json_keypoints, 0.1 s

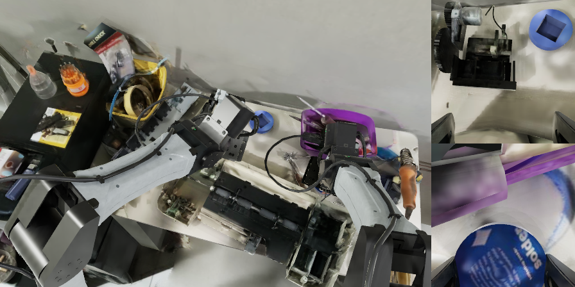R 420 -222 31, 33 -12 -93, -19 -98 6, 66. L 431 48 118, 60 0 -80, -7 -100 -6, 75. Camera 57 -33 816, 44 12 -89, 25 -97 0
{"right": {"points": [379.9, -206.6, 143.7, 427.9, -179.5, 28.7, 411.7, -263.7, 34.3]}, "left": {"points": [359.0, 47.8, 213.7, 427.8, 1.2, 115.2, 434.3, 95.3, 120.5]}}

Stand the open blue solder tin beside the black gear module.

{"right": {"points": [377.7, -207.6, 139.7, 421.3, -200.3, 25.8, 413.4, -244.7, 28.9]}, "left": {"points": [342.9, 77.6, 262.2, 418.2, 29.6, 171.0, 423.2, 116.8, 171.0]}}
